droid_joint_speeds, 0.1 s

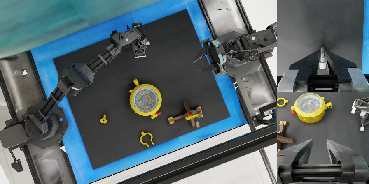R joints 5 -66 69 -6 32 8, -2 -248 203, 0 82 -58, 100 1 0, 25. L joints 21 51 -37 -1 70 -144, 204 -80 24, 2 -10 -100, 96 -26 5, 6. Camera -108 43 1361, 7 -2 -100, -35 -94 0

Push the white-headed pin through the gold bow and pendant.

[0.00, 0.00, 0.00, 0.00, 0.00, 0.00, 0.55, 0.00, -0.01, 0.05, -0.01, -0.05, 0.01, 1.00]
